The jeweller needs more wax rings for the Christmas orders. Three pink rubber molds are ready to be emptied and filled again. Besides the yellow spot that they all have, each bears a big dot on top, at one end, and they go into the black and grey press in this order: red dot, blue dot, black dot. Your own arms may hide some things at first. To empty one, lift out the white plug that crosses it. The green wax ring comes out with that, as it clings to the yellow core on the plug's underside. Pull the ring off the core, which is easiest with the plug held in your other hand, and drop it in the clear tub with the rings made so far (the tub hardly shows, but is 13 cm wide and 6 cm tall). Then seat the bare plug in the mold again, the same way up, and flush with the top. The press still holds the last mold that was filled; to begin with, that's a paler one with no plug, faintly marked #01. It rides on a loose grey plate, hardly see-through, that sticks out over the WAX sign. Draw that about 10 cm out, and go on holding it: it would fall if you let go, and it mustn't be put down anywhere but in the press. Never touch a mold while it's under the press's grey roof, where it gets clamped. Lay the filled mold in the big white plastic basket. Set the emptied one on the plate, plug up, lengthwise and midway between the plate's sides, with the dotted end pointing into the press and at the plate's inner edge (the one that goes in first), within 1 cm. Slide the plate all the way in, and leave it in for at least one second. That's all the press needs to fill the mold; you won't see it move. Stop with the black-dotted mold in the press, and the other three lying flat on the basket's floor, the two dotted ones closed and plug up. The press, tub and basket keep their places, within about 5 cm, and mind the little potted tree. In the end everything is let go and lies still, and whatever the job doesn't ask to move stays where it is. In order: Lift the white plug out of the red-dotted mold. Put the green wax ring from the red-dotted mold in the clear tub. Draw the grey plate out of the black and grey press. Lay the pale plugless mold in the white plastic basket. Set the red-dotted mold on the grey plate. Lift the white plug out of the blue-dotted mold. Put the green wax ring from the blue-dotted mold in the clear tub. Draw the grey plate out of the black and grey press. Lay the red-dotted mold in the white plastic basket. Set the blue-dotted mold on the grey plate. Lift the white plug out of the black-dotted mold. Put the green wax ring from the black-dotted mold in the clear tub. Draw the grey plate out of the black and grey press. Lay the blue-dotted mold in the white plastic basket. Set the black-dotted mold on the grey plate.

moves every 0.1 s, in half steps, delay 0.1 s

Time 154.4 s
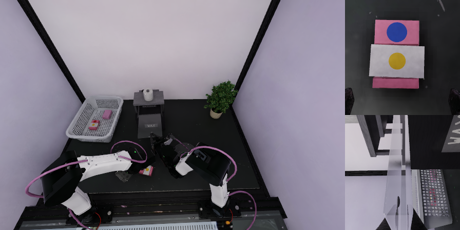C549 R477675368446499584499600501008 L445703328456585529556501583080

L488524497499504510500
L488520497499504510500
L488518499499504510500
L486518499499504510500
L484518499499504510500
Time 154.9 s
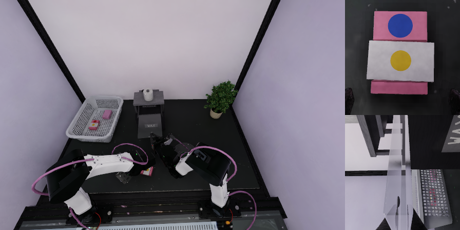C549 R477675368446499584499600501008 L446707328456585530556500583080

L482516497499504510500
L482512497499504512500
L484506499499502512500
L488502499500502508500
L492498502500502506500
